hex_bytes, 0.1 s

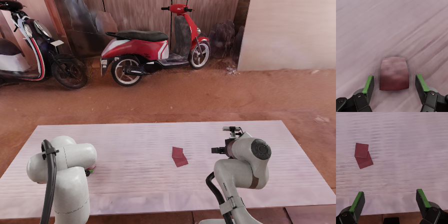R 314 745 448, -2 87 50, 100 1 2, 91. L -569 1141 523, 36 78 51, 82 0 -57, 75. Camera 1159, 2 71 70, 100 -2 0

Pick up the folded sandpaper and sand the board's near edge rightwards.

8008008008008008000097FC7FE8048008008002DE
